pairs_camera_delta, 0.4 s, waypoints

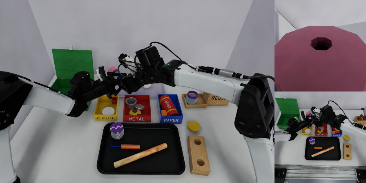R -43 -45 736, -60 7 79, -64 55 -54, 75. L -59 -52 743, 82 -39 43, 10 -64 -76, 44. Camera 677, 1 -75 -66

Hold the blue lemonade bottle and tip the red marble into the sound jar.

R: position x=-2 y=+1 z=+1 rotation rx=-0.3 ry=+0.1 rz=+1.0 grip=-56 | L: rotation rx=+0.2 ry=-0.2 rz=+0.1 grip=-44
